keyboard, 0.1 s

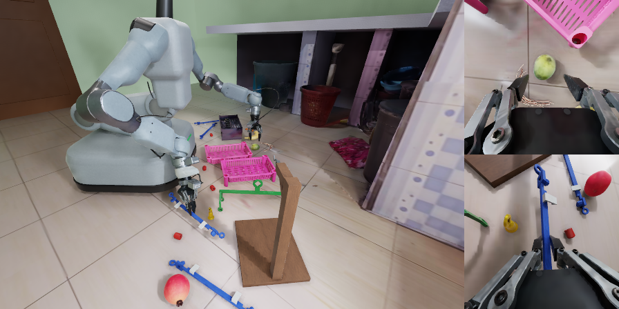R -174 653 632, 20 83 -53, -64 -30 -71, 16. L 171 642 1355, 3 97 -26, -79 18 59, 71. Camera 712, 0 49 87, 100 0 0

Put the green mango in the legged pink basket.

R> d15 r21 w3 i1 q1 x16 L> a1 f1 s4 i2 e2 l2 x1
